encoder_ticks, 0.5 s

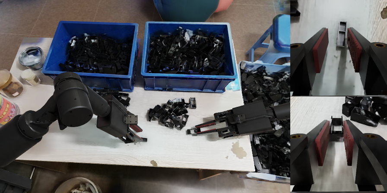R joints -62 89 99 -74 72 85 -78, 465 52 26, -10 86 -50, 99 12 -1, 18. L joints 45 53 -65 -98 -77 92 25, 433 277 46, -4 -35 -94, -99 -8 7, 27. Camera 244 209 754, 43 6 -90, 5 -100 -5
1338,3057,3174,1201,2866,3015,1157,18,2562,2649,1309,933,1173,3096,2327,27

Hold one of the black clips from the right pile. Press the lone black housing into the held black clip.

1335,3060,3172,1202,2866,3012,1152,0,2611,2637,1302,858,1214,3063,2304,28
